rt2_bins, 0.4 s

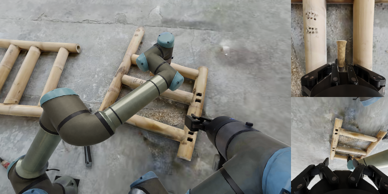R 372 -335 408, 47 2 -88, -1 100 2, 87. L 715 -187 57, 0 0 -100, 98 -21 0, 27. Camera 250 -186 857, 36 10 -93, 12 -99 -6

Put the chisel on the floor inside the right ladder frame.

0 128 128 128 128 128 128 1 126 129 117 128 128 128 255
